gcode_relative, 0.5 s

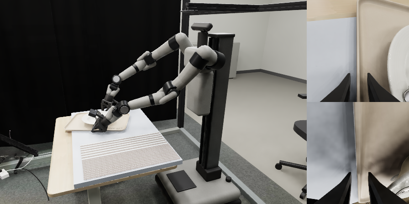R 562 -305 20, 43 8 -90, 34 91 24, 24. L 653 -59 19, 68 -42 -60, -34 -91 26, 23. Camera 709 1176 627, -31 -89 -34, -94 33 0

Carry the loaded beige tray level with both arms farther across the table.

T1 G91 G1 X-35.1 Y-12.1 Z57.4 A0.0 B-0.1 C0.0 S24.3
T2 G91 G1 X-24.5 Y12.0 Z61.7 A0.0 B0.0 C0.0 S24.2
